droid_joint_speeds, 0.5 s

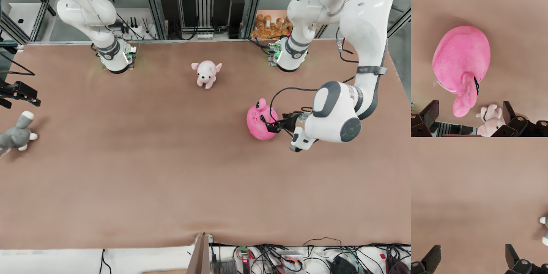R joints -2 0 -1 -88 0 87 -7, 552 -548 491, -4 -1 -100, 9 -100 1, 83. L joints -5 19 -9 -101 -19 97 -36, 493 318 236, -48 -31 -82, 50 -87 4, 83. Camera 869 28 1056, -34 -1 -94, 0 100 -1

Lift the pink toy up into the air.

[0.00, 0.00, 0.00, 0.00, 0.00, 0.00, 0.00, 0.00, -0.03, -0.02, -0.02, -0.20, -0.03, 0.19, 0.02, 0.00]
